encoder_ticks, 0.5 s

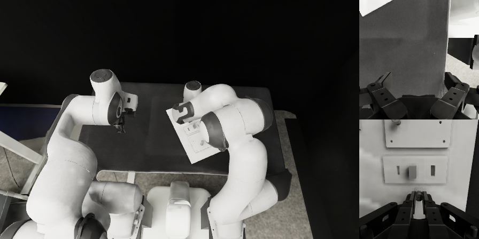R joints 21 23 -1 -130 1 153 129, 502 -67 50, 0 0 -100, -43 90 0, 12. L joints 0 -41 -1 -154 -1 113 45, 329 243 318, 1 0 -100, -100 0 -1, 85. Camera -122 -15 1177, 48 1 -88, 3 -100 1
2290,2314,2036,570,2062,3788,3513,12,2044,1576,2040,294,2040,3338,2555,85

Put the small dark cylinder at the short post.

2287,2325,2038,573,2062,3799,3512,0,2044,1576,2040,294,2040,3338,2555,85
